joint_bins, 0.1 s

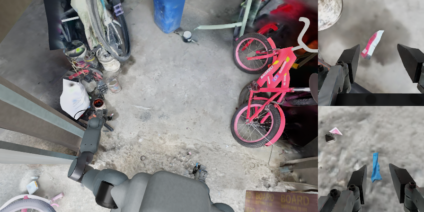R joints -101 72 16 101 30 -23 21, 232 -229 50, 51 -3 -86, -10 -99 -2, 33. L joints 63 -46 -27 -58 -38 33 12, 434 600 74, 49 10 -87, 19 -98 -1, 51. Camera 101 54 1454, 36 10 -93, 27 -96 0

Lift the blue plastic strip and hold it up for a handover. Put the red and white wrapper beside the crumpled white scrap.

129 130 128 126 128 127 130 82 124 129 134 132 124 127 126 126
